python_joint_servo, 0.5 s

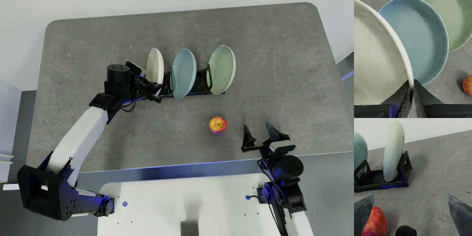R joints 7 1 1 -12 -4 14, 237 -265 132, 96 17 -24, 11 -96 -24, 88. L joints -20 94 69 -16 28 5, 399 74 178, 44 -66 -60, -67 -69 26, 4. Camera 65 22 853, 30 -1 -96, -6 -100 -1
right.servo_j([0.114, 0.012, 0.014, -0.204, -0.066, 0.239])
right.gripper.move(0.088)
left.servo_j([-0.349, 1.648, 1.196, -0.275, 0.493, 0.083])
left.gripper.move(0.004)

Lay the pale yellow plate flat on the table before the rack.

left.servo_j([-0.430, 1.522, 1.255, -0.434, 0.426, 0.020])
left.gripper.move(0.000)
